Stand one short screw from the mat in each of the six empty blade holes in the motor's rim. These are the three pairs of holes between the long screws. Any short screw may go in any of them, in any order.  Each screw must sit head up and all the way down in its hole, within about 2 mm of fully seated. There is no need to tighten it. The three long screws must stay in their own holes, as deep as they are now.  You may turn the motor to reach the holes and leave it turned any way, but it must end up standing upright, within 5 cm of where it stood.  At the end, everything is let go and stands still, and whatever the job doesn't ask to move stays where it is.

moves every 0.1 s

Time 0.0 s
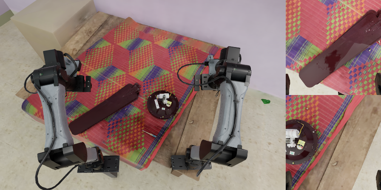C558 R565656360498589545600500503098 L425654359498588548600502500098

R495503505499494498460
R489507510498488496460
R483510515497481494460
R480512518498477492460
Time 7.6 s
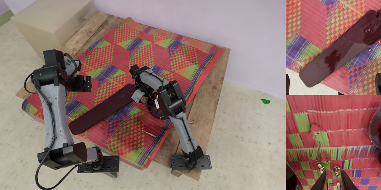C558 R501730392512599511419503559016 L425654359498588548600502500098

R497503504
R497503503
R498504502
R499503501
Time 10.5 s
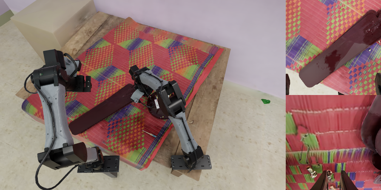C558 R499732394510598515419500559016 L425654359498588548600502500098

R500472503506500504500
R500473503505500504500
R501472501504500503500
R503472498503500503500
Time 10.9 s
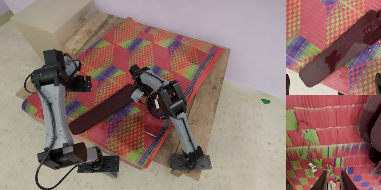C558 R499730394509598517419498558016 L425654359498588548600502500098

R504482497502501502500
R504489497500501501500
R504495498499501500500
R503498498
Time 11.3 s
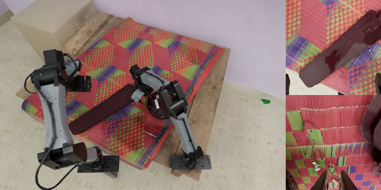C558 R500729393509598516419498558016 L425654359498588548600502500098

R503499499499501500500
R504502497
R504504497498501499500
R504507497497501499500
R504509497497501499500
R504508497497501499500
R503504498
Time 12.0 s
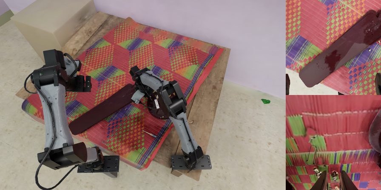C558 R500732392511598514419500558016 L425654359498588548600502500098

R503501498
R503500499
R503500499
R503500499
R503500499
R503500499
R503500499
R503500499
R502500499
hold
R501502501
R501503502
R500504502
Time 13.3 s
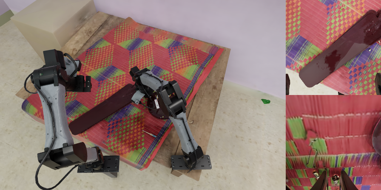C558 R500733392511598513419501558016 L425654359498588548600502500098

R500503502
R500501502
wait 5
R500501502
hold
R500501501500500500495
R500500500500500500495
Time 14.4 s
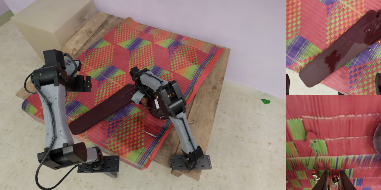C558 R500733392511598513419502558013 L425654359498588548600502500098

R500500500500500500493
R500501500500500500494
R500501501500500500495
R501501501500501500495
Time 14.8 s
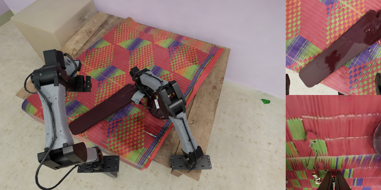C558 R500733392511598513419502558007 L425654359498588548600502500098

R501500501500501500495
R499483504503501503495
R497465508507501505505
R502450508508503513500
R507434509509506520500
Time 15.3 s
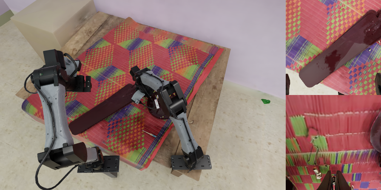C558 R501729392508599515419498559007 L425654359498588548600502500098

R516431506506509525500
R520440504503511527500
R522455496498511527500
R522462490496511527500
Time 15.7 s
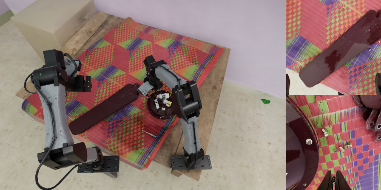C558 R510715394488598516430480569007 L425654359498588548600502500098

R522463487496512528500
R523460486496513528500
R524461485497514528500
R524463484496514528500
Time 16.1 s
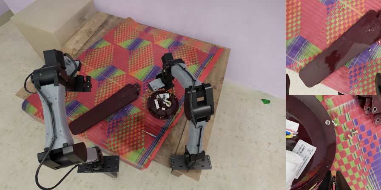C558 R520708390468594513447471580007 L425654359498588548600502500098

R523466482496513528500
R522468481496513528500
R519471479495513527500
R518473479495513527500
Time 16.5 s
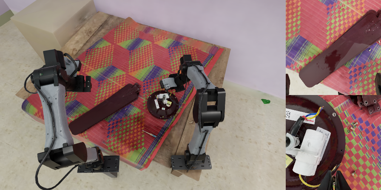C558 R530704385450586512468468589007 L425654359498588548600502500098

R514478478495513527500
R513482477494513526500
R509487476492513526500
R507491477492513525500
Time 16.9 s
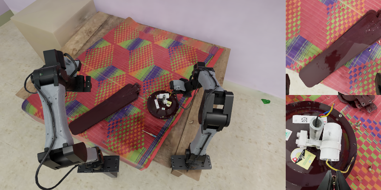C558 R537704378434574512488474596007 L425654359498588548600502500098

R505495477491513524500
R504496478491513524500
R504497481492514524500
R504498484493513523500
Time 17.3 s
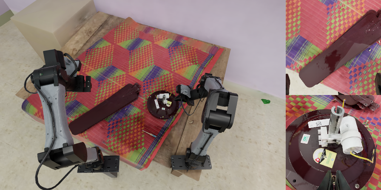C558 R540708370422561512505487599007 L425654359498588548600502500098

R502496490496510518500
R501497494497509516500
R501499494497509515500
R502501495497509514500
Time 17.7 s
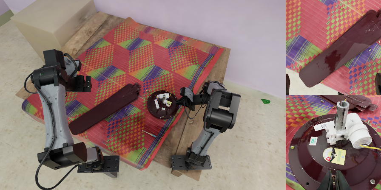C558 R540710366416552515515495599007 L425654359498588548600502500098

R502500497498508513500
R502498499499506511500
R502497499500506510500
R503498499501506509500
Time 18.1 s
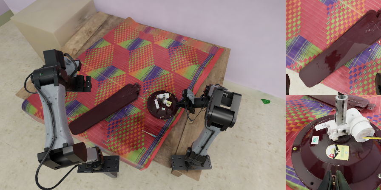C558 R541711364413546518520501598007 L425654359498588548600502500098

R503499498501507509500
R502498500501506508500
R501495501501504507500
R501494503502503505500
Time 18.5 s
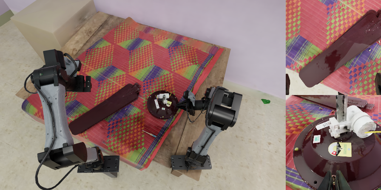C558 R541713363412542520524504597007 L425654359498588548600502500098

R501493503503503504500
R501493503503503503500
R502493503503503503500
R502493503503503503500
R502493503503503503500
R501493503503503503500
R501493503502503503500
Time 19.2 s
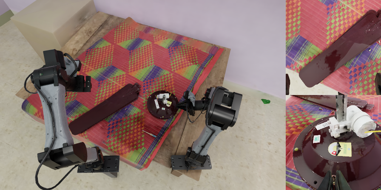C558 R541713363411542520524504597007 L425654359498588548600502500098

R501492503502503503500
R501492503502503503500
R501492503503502503500
R501492503503502503500
R502492504503503503500
R502492504503503503500
R501492503503503503500
R501492503502503503500
R501492503502503503500
R502492503502503503500
R502492503503502503500
R502493504503502503500
R502493504503503503500
R502492504502503503500
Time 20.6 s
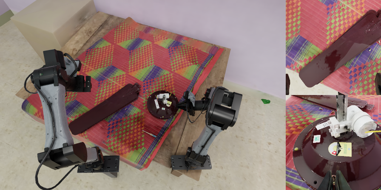C558 R541713363411541520524503597007 L425654359498588548600502500098

R502492504502503503500
R502492504502503503500
R502492504502503503500
R502492504502503503500
R502492504502503503500
R501493503502502502500
R501494502
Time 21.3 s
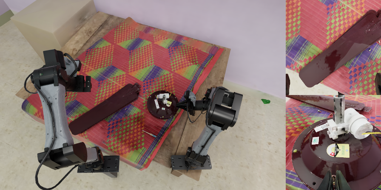C558 R542712364411540522525503597007 L425654359498588548600502500098

R500496501
R500496501
R500497501
R501498501
R502500501
R503502501
R503503501
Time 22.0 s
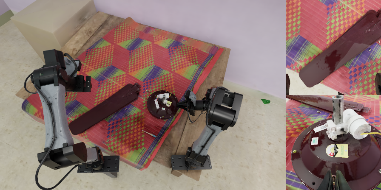C558 R542712364411539523526503597007 L425654359498588548600502500098

R503504500
R502505500
R502506500
R501506500
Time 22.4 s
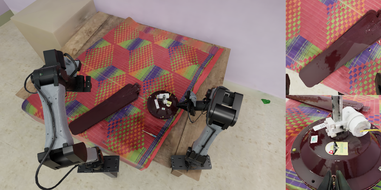C558 R542713364411539523526504596007 L425654359498588548600502500098

R501506500
R501506500
R500505500
R500504500
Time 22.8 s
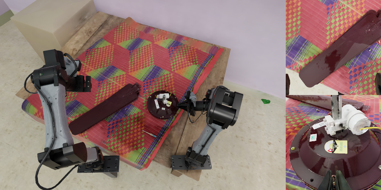C558 R543714364411539523526503596007 L425654359498588548600502500098

R500503499
R500503499
R500503499
R500503499
R500503499
R500503499
R500503499
R500502499
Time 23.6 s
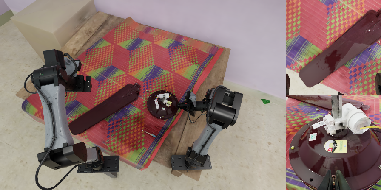C558 R543714364411539523526503597007 L425654359498588548600502500098

hold
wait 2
R500502499
R500504499
R500504499
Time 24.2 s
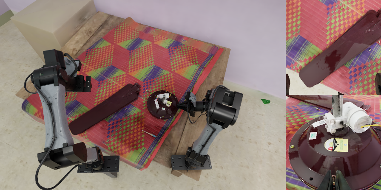C558 R543715364411539523526503597007 L425654359498588548600502500098

R500504499
R500503500
hold
hold
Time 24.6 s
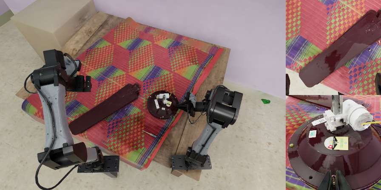C558 R543716364411539523526503597007 L425654359498588548600502500098

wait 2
R500501500
R500502500
R500503500
R500504500
R500504499
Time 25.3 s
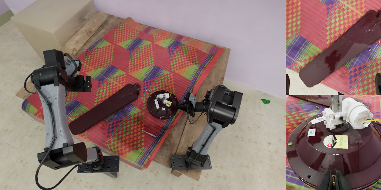C558 R543717364411539523526503597007 L425654359498588548600502500098

R500504499
R500503499
R500503500
R500503500
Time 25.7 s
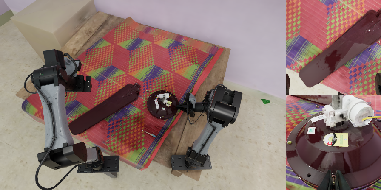C558 R543718364411539523526503597007 L425654359498588548600502500098

R500503500
R500502499
hold
hold
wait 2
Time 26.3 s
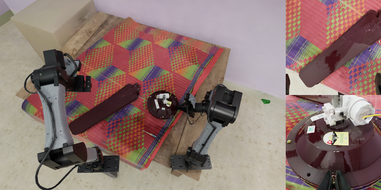C558 R543718364411539523526503597007 L425654359498588548600502500098

R500500500500500500514
R500500500500500500510
R500500500500500500505
hold
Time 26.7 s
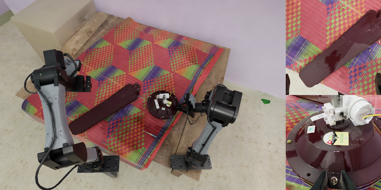C558 R543718364411539523526503597017 L425654359498588548600502500098

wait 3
R500487503505499497500
R501473507510499493500
R498462514513495487500
R494454519514491482500
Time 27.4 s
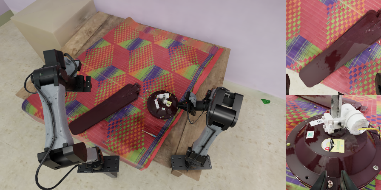C558 R543712366413542525524493597017 L425654359498588548600502500098

R489457523511489479500
R485461524509488477500
R482465523507488476500
R480467524507489475500
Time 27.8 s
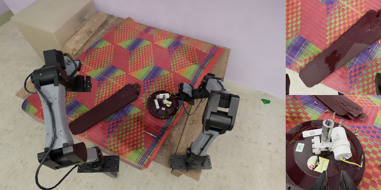C558 R538703373420557518507479598017 L425654359498588548600502500098

R475470524507490476500
R472472523508490476500
R480478516506494482500
R477483515505495483500
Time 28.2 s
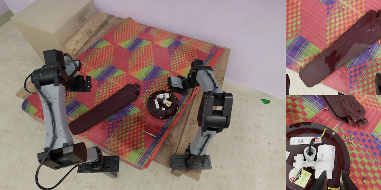C558 R530697379431571513489472595017 L425654359498588548600502500098

R473488515505494483500
R471488515505494485500
R469495513504494485500
R467500513504494484500
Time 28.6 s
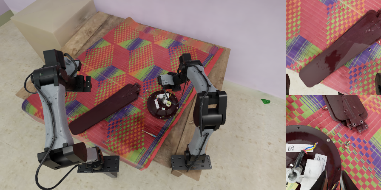C558 R521696382439578512478469593017 L425654359498588548600502500098

R466500511504494485500
R465501510504493485500
R465503510505493484500
R465504509505493485500
